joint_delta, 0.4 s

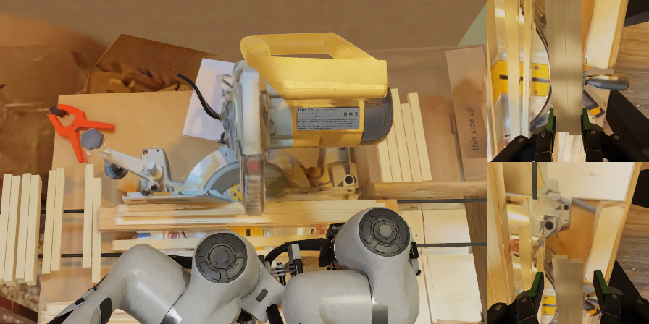R joints -12 -30 29 -163 24 134 83, 330 -213 161, -1 5 -100, -100 -9 0, 64. L joints -36 -7 -11 -145 -7 142 45, 313 -38 162, 0 -8 -100, -100 -9 0, 33. Camera 182 -33 1290, 31 -2 -95, -6 -100 0

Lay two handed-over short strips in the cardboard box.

R500500500500500501500447 L500500500500500499500467
